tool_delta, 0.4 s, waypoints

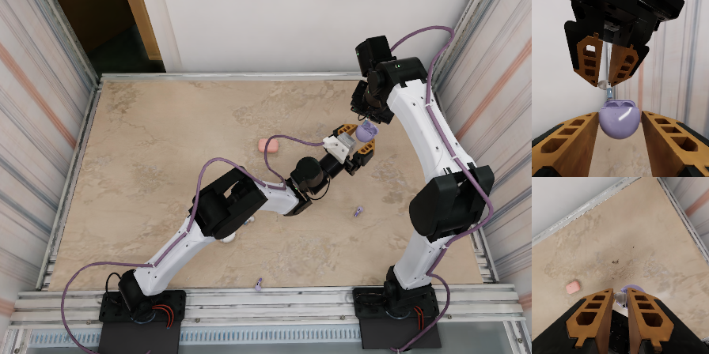R 256 709 589, 13 90 42, 88 9 -47, 15. L 247 759 553, 73 -31 61, 64 -1 -77, 49. Camera 950, 0 87 50, 100 -1 0

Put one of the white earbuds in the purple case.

R508508489501509501497 L506499500502503501457
